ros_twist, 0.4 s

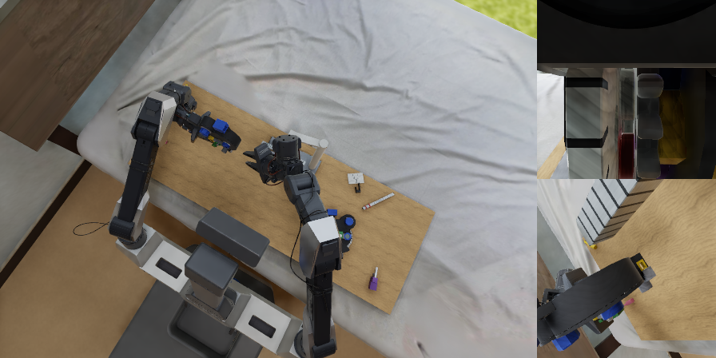R 364 107 309, 4 79 -61, -49 -51 -70, 29. L 403 258 192, 3 -96 -27, -100 -3 -1, 36. Camera 148 -81 1229, 20 11 -97, 49 -87 0

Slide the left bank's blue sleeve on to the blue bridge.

right_twist: {linear: {x: 0.000, y: 0.000, z: 0.000}, angular: {x: 0.00, y: 0.00, z: 0.00}}
right_gripper: {position: 0.029}
left_twist: {linear: {x: 0.006, y: -0.018, z: -0.008}, angular: {x: 0.05, y: 0.03, z: -0.02}}
left_gripper: {position: 0.000}
